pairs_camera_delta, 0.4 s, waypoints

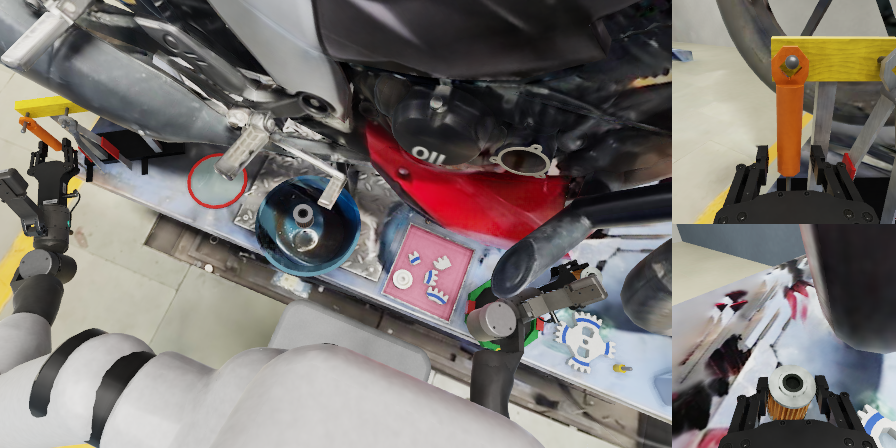R 510 110 828, 91 -26 33, 35 90 -27, 44. L -583 -163 851, -15 -95 28, 99 -14 5, 39. Camera 904, 0 -30 -95

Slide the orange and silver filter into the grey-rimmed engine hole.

R: position x=-81 y=+1 z=-16 rotation rx=+0.8 ry=-12.9 rz=-14.7 grip=-44 | L: position x=+54 y=+35 z=-7 rotation rx=-1.0 ry=-11.7 rz=+5.5 grip=+1
